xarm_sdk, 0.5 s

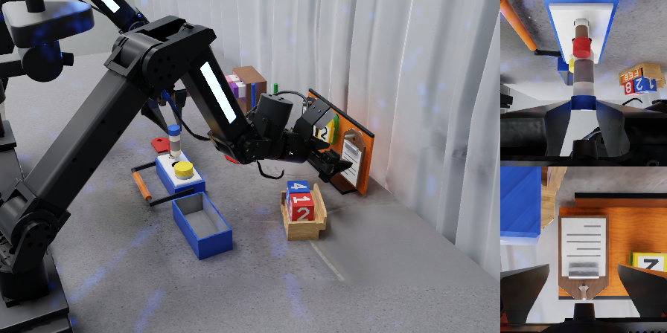R 600 -155 98, 93 -7 -36, 8 100 0, 82. L 336 58 131, -4 -85 -53, 100 -5 1, 26. Camera 23 -833 611, 41 74 -53, 87 -49 0
right.set_servo_cartesian([599.5, -154.6, 98.1, 180.0, 68.9, 175.5])
right.set_gripper_position(836)
left.set_servo_cartesian([335.8, 57.8, 131.1, 179.4, 58.0, 86.5])
left.set_gripper_position(267)

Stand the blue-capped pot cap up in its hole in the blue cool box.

right.set_servo_cartesian([599.5, -154.6, 97.9, 180.1, 68.9, 175.6])
right.set_gripper_position(850)
left.set_servo_cartesian([334.3, 52.1, 124.5, 180.2, 59.4, 87.1])
left.set_gripper_position(161)
